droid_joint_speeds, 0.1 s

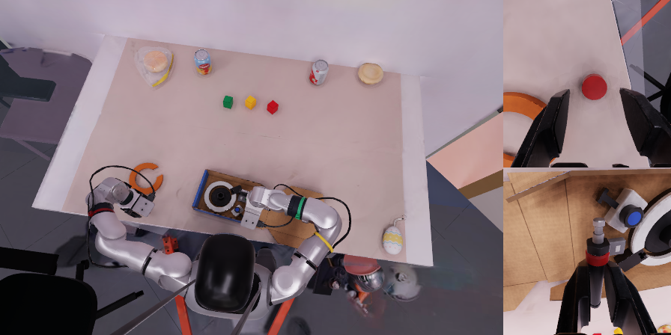R joints -94 -50 88 -16 -7 -3 66, 260 -29 57, 15 16 -98, 17 97 18, 13. L joints -69 89 -99 45 -28 -59 -71, 203 338 37, -9 -23 -97, -94 34 1, 48. Camera 2 -39 1057, 36 2 -93, 10 -99 2

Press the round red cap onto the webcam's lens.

[0.08, 0.01, 0.05, -0.04, -0.07, 0.03, -0.07, 1.00, 0.07, -0.06, -0.01, 0.08, 0.04, -0.03, 0.10, 0.41]
